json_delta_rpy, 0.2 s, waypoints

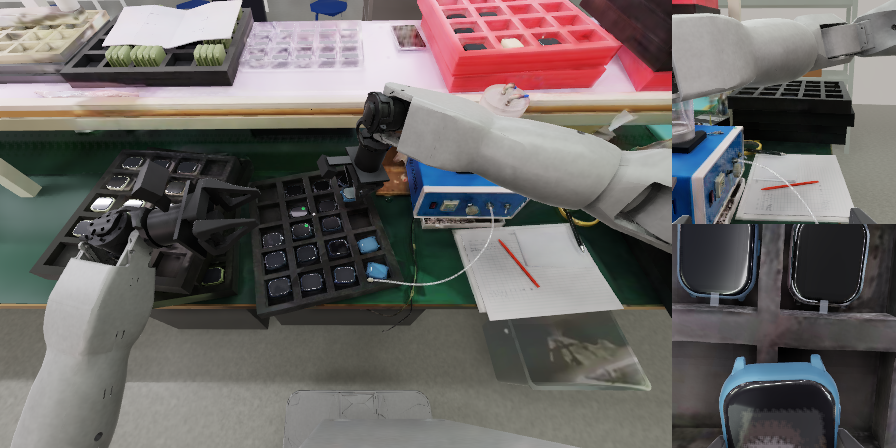R 577 20 98, -2 21 -98, 96 28 4, 37. L 398 191 275, 11 -98 18, -99 -11 0, 54. Base. Head 0 58. Camera 164 61 596, 54 1 -84, 0 -100 -1

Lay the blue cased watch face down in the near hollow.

{"right": {"position": {"x": -20.8, "y": -4.0, "z": 2.2}, "rotation": {"roll": 7.4, "pitch": 2.3, "yaw": -0.8}, "grip": 0.35}, "left": {"rotation": {"roll": 0.0, "pitch": -0.1, "yaw": 0.1}}, "head": {"pan": 0.0, "tilt": -0.1}}
